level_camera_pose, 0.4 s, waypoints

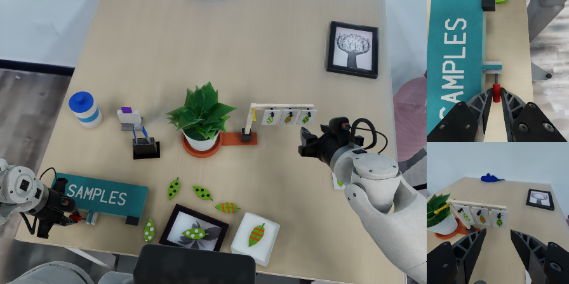R 244 806 417, -20 60 78, 98 6 21, 45. L -368 970 248, 26 96 -5, -17 0 -99, 13. Camera 988, 0 90 43, 100 0 0
R561701354480560578598506521045 L408743312526596495483500401013

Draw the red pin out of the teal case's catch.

R561701354480560578598506521044 L406742313526597495483500401012
